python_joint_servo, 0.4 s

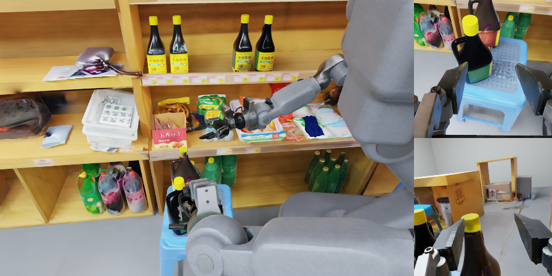R joints -67 62 7 81 26 27 -15, 517 -106 262, 82 57 3, 57 -82 0, 57. L joints 25 -24 24 -82 -41 -2 57, 474 249 306, 23 -77 -59, -96 -29 0, 51. Camera 397 704 870, 8 -79 -61, -99 -10 -1
right.servo_j([-1.170, 1.077, 0.123, 1.416, 0.450, 0.479, -0.266])
right.gripper.move(0.057)
left.servo_j([0.440, -0.416, 0.414, -1.426, -0.715, -0.037, 1.000])
left.gripper.move(0.051)

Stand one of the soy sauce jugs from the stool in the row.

right.servo_j([-1.111, 1.128, 0.104, 1.329, 0.427, 0.490, -0.333])
left.gripper.move(0.052)
